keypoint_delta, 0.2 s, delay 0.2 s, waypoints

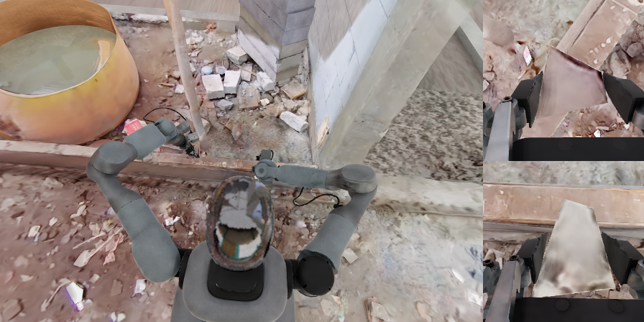R 133 1144 643, 3 86 51, 100 0 -6, 56. L -223 1139 740, 31 93 19, 51 0 -86, 61. Camera 1540, 2 85 52, 100 -2 0

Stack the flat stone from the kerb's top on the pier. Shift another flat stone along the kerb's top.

R542505450539500494458501500 L532501487479498544515499469
